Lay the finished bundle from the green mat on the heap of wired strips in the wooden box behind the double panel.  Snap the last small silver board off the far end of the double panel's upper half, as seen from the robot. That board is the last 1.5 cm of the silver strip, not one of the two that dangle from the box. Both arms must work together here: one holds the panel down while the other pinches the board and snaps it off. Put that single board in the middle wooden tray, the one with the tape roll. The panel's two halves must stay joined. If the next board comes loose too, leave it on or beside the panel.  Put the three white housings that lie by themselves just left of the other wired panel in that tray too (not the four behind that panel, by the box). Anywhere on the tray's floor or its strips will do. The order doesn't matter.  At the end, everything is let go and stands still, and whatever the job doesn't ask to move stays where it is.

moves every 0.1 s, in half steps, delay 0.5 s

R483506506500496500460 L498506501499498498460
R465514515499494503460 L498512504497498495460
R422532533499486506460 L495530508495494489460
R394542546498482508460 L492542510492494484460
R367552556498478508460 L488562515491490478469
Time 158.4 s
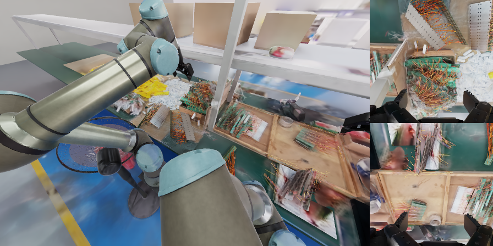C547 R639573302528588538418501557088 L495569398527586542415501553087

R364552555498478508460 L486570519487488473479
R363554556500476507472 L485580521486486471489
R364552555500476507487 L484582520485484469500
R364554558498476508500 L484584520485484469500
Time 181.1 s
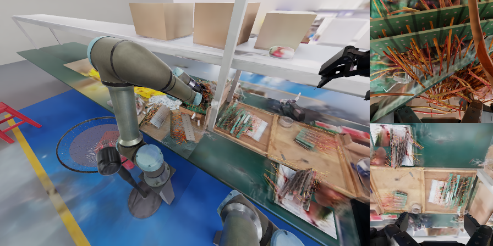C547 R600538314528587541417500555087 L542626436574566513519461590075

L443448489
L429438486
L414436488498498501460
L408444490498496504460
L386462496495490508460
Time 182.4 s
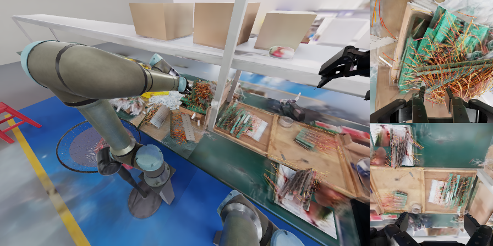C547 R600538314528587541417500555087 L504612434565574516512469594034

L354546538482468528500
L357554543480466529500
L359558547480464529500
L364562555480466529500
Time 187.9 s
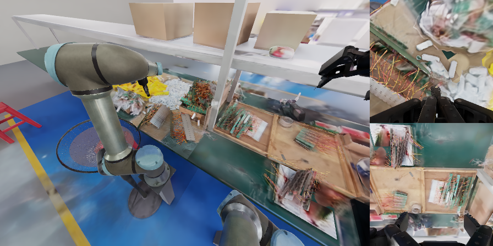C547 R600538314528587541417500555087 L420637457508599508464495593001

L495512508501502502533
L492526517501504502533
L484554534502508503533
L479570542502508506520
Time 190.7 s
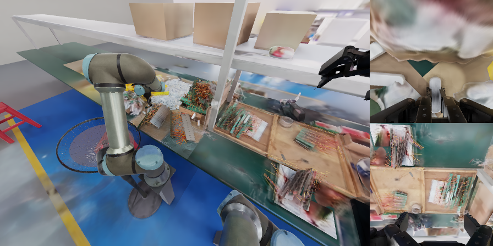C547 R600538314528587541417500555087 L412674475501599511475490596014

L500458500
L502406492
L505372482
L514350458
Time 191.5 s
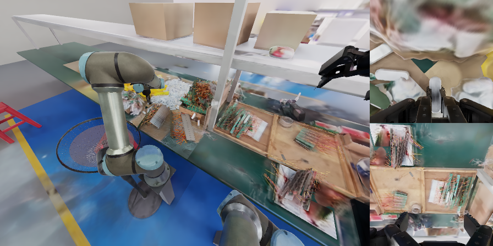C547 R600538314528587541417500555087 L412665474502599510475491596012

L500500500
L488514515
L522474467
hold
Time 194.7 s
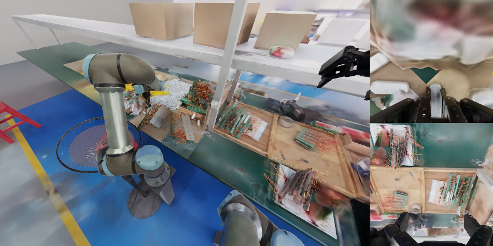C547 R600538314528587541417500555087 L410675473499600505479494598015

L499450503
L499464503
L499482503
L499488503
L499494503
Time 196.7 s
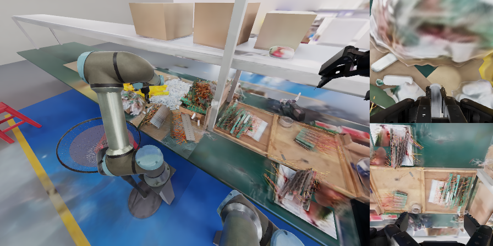C547 R600538314528587541417500555087 L410663473499600505479495598015

L589450394
L604486384500500496500
L607494385
L608502387500500496500
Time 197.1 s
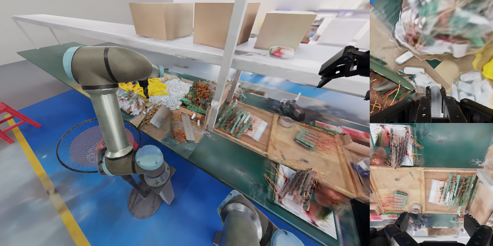C547 R600538314528587541417500555087 L414644466499600505479494598015

L606500388
L606500388498502497500
L607500385
L607502385498500497500
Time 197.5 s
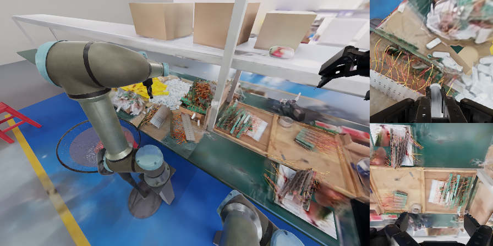C547 R600538314528587541417500555087 L430634447500600505479495598015

L607502385498500497500
L605502386498500497500
L605502386498500497500
L605502386500500496500
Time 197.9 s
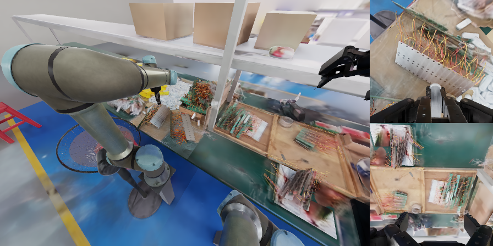C547 R600538314528587541417500555087 L449634427503600505479495598015

L608504387
L611504392498500497500
L616506396
L620508402498500497500
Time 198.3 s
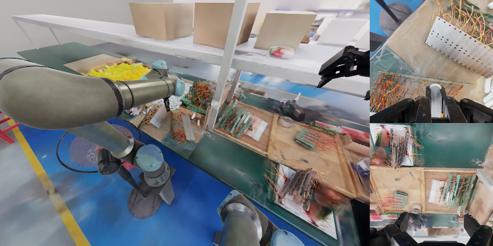C547 R600538314528587541417500555087 L469634406505600505480497598015

L623510406
L625512414
L628514419499500498500
L633518425
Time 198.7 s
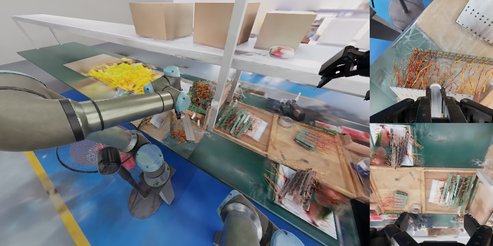C547 R600538314528587541417500555087 L489634386507600504479497598015

L638518429
L640518437
L642520441499500498500
L643522450
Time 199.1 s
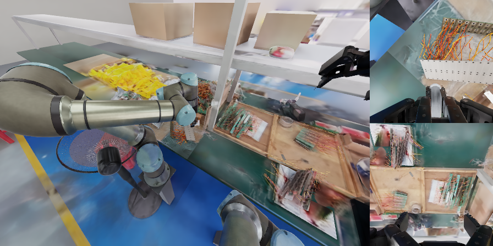C547 R600538314528587541417500555087 L512635370509600504480498598015

L645524453
L648526461
L648528465
L649528470502500499500
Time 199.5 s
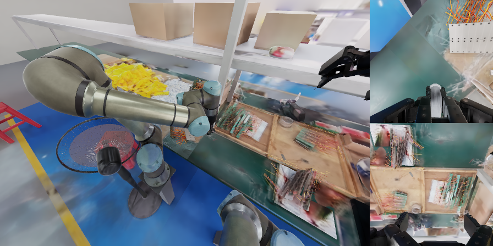C547 R600538314528587541417500555087 L537638357510599503480499598015

L649528470
L649530470
L649530470500500500500
L649530470
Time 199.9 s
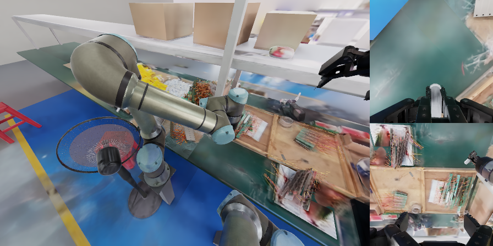C547 R600538314528587541417500555087 L564642349511599503480500598015

L649528470499500498500
L646530469
L646530469
L648532468
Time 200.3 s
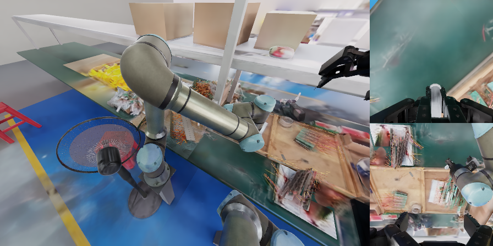C547 R600538314528587541417500555087 L591646344512599503480499598015

L648532468
L646532469
L644532470500502500500
L630540477
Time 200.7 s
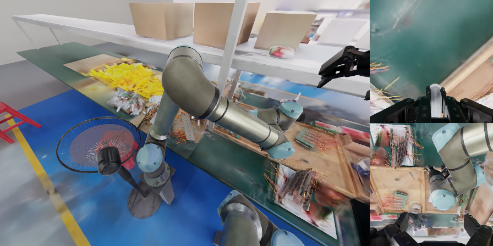C547 R600538314528587541417500555087 L618651338513599503480500598015

L614546482
L594552488
L585554491
L556552495
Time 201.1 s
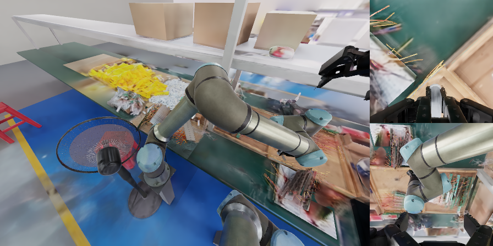C547 R600538314528587541417500555087 L645655333513599503480500598015

L537548498
L512538500
L507530500
L498520501500498500517
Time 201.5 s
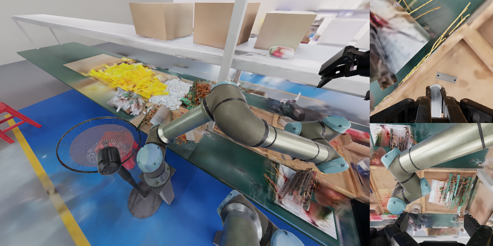C547 R600538314528587541417500555087 L666662330514599503481500598015

L497516499500498500517
L496510500500500500517
L497504499500500500505
L497504499
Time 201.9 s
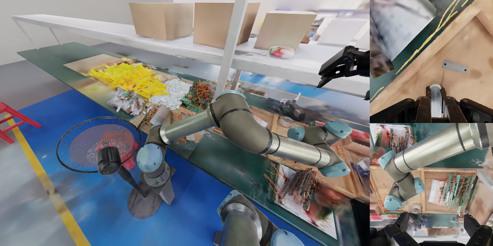C547 R600538314528587541417500555087 L673669330514599503481500598015

hold
hold
hold
hold
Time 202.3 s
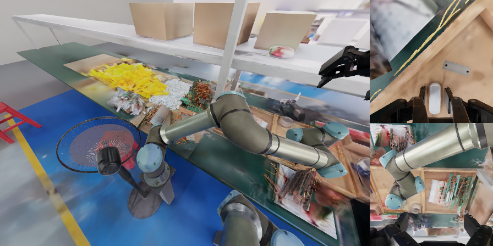C547 R600538314528587541417500555087 L673671330514599503481500598032

hold
L493482500
L484462501
L453434504
L430420506500498500500
L388428514498494501500
L367446522498490501500
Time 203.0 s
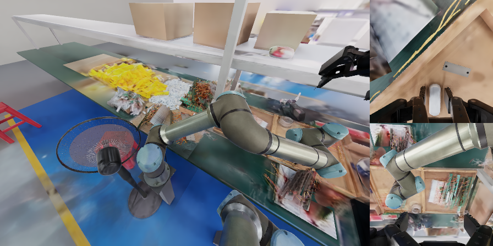C547 R600538314528587541417500555087 L672671330514599503480500598032

L347466528498488501500
L348470530500488500500
L347474531500488500500
L348472532500488500500
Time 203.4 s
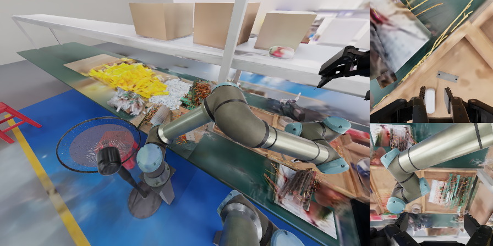C547 R600538314528587541417500555087 L663660330514599503480500598032

L348472532498488501500
L347474531498488501500
L347474531498488501500
L346474529500488500500
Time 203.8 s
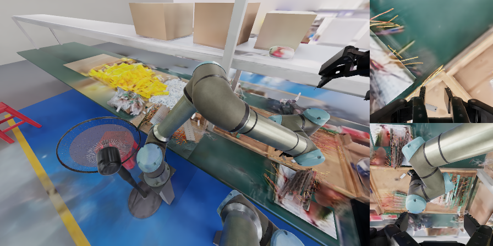C547 R600538314528587541417500555087 L636654334513599503473501596032

L347472531500488500500
L347474531500488500500
L347474531498488501500
L347476531498486501500
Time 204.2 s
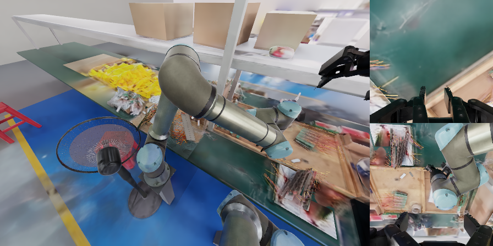C547 R600538314528587541417500555087 L608649340512599503466501594032

L346476534498486501500
L348478537498484501500
L348478544498482501500
L350480548498480501500
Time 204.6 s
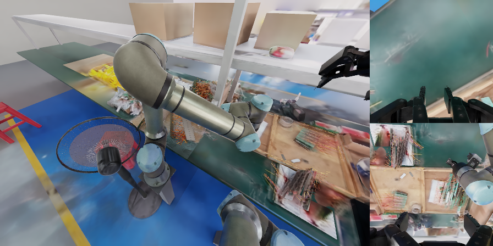C547 R600538314528587541417500555087 L580644345512599504460501592032

L353482555498478501500
L355484559498476501500
L356488568498472501500
L358488571498472501500
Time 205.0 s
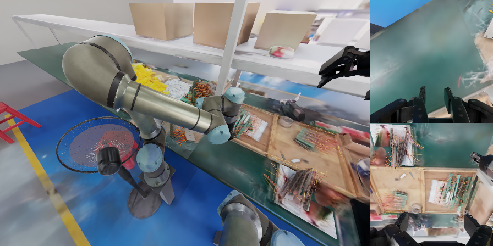C547 R600538314528587541417500555087 L553640351511599504452502588032

L361490579497470502500
L364492581497468502500
L367494589497464502500
L372494593497462502500
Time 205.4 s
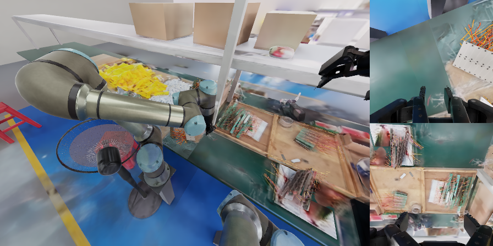C547 R600538314528587541417500555087 L526637361510599504440502580032

L376496600497460502500
L378498603497458502500
L382498605497458502500
L383500607497458502500
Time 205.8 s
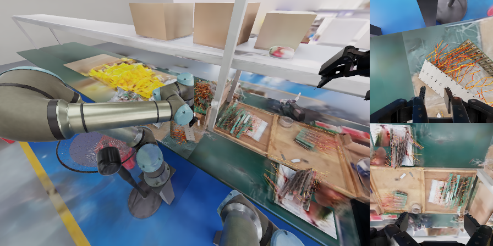C547 R600538314528587541417500555087 L501635375508600504425503567032

L384502609497458502500
L383502610497456502500
L383500610497456502500
L383500610497456502500
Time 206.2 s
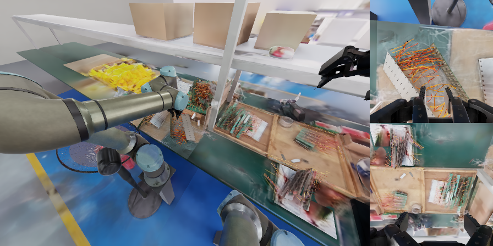C547 R600538314528587541417500555087 L478635393505600504411503546032

L383504610497458502500
L383510610495460503500
L388524604497466502500
L393534601497472502500
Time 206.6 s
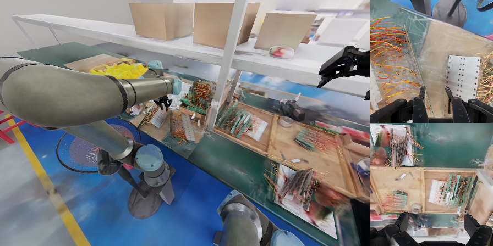C547 R600538314528587541417500555087 L457635413503600503402502520032

L402550593498482501500
L407558589498488501500
L421566576501494502500
L428566569
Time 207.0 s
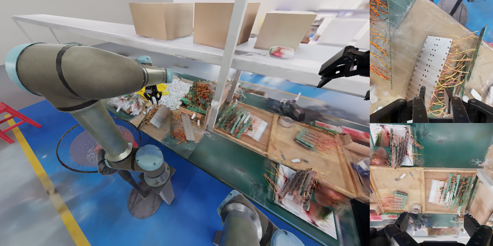C547 R600538314528587541417500555087 L436636432501600501400501494032

L448552549
L463536535
L484516515
L493506507
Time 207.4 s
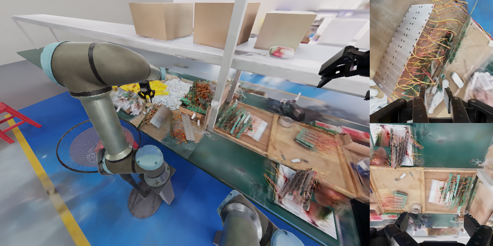C547 R600538314528587541417500555087 L419645449500600500401500483032

hold
hold
L498520501
L498540501500502500500
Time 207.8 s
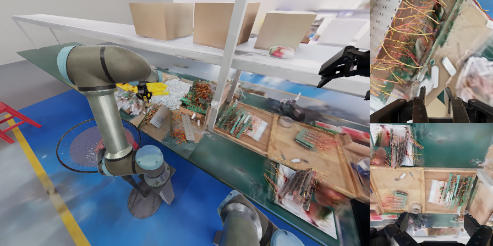C547 R600538314528587541417500555087 L410653457500600500402500482032

L498576501499504498500
L499594498497506499500
L499586498
L501562497
L502538499
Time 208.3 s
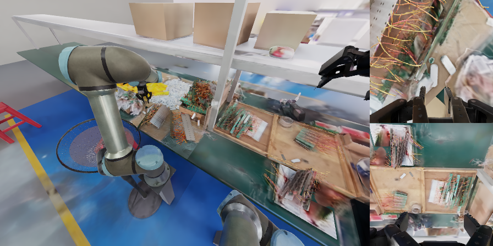C547 R600538314528587541417500555087 L410655458500600501402500482032

L501530497
L499522498
L499518498
L500512500500502500495
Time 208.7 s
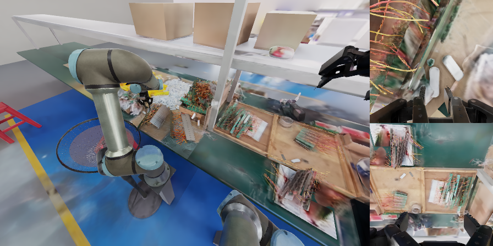C547 R600538314528587541417500555087 L410669458500600500401500485032

L499508498500502500495
L499506498500500500489
L501504497500500500494
L499504498500500500488
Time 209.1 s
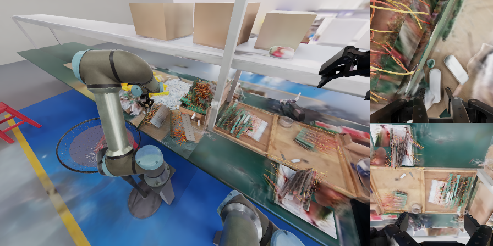C547 R600538314528587541417500555087 L410674458500600500401500485032

L499502498500500500493
L499502498500500500494
hold
hold
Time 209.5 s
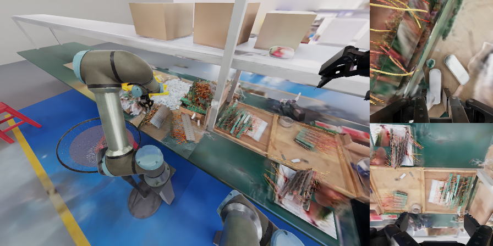C547 R600538314528587541417500555087 L410675458500600500401500486025

hold
hold
hold
hold
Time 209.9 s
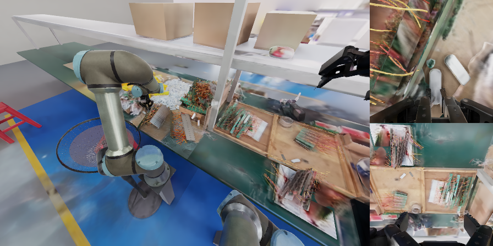C547 R600538314528587541417500555087 L410675458500600500401500486015

hold
L499488498
L499472498
L500444500
L499424503
L499434503
L499452503
L499478503
L499488503
L499496503
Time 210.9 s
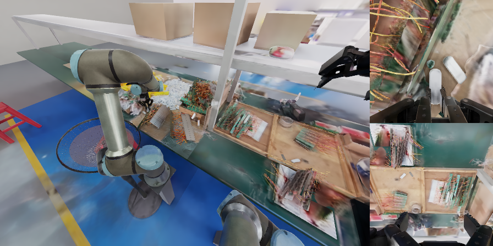C547 R600538314528587541417500555087 L410669458500600500401500486015

L499496503
hold
hold
L502478499
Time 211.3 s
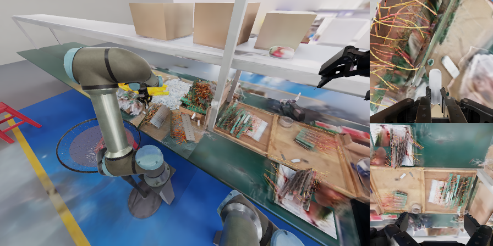C547 R600538314528587541417500555087 L410662458500600500401500486015

L505460497
L519416481
L533388470
L557378445500506500500
L575392431500514500500
L596436408502526499500
L605468400503532498500
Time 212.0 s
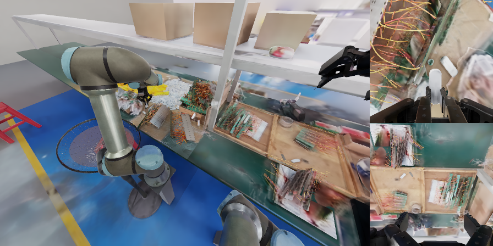C547 R600538314528587541417500555087 L410657457500600500401500486015

L613496391502536496500
L614496392502538496500
L614500392503540498500
L614500392503540498500
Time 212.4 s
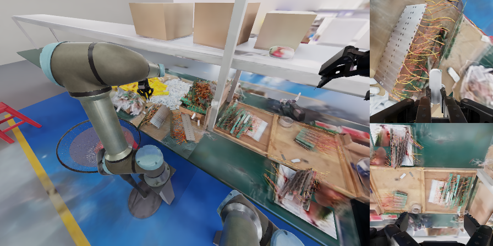C547 R600538314528587541417500555087 L421637447500600500400500491015

L612500393503538498500
L612500393503538498500
L614500392503538498500
L614500392502538499500
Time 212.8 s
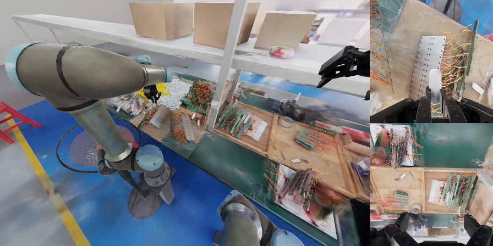C547 R600538314528587541417500555087 L441635428502600502401502514015

L614500392502538499500
L615502394502538499500
L618504399503536498500
L622506404502534496500
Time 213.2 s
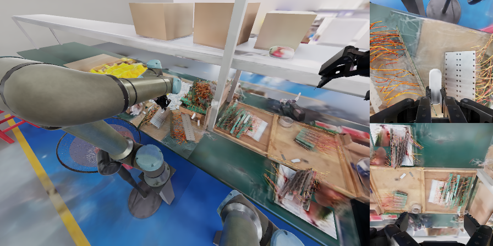C547 R600538314528587541417500555087 L461634409504600504407502537015

L625508409503532498500
L630508413502532499500
L632510421502530499500
L635512426502528499500
